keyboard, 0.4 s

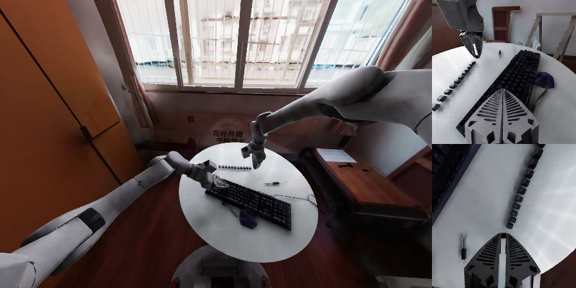R 265 592 580, 16 97 16, -23 -12 97, 14. L 59 588 424, 77 63 8, 9 1 -100, 0. Base. Camera 633, 0 57 82, 100 0 0

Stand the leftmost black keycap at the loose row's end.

R> d2 f2 w10 k2 e11 j18 x14
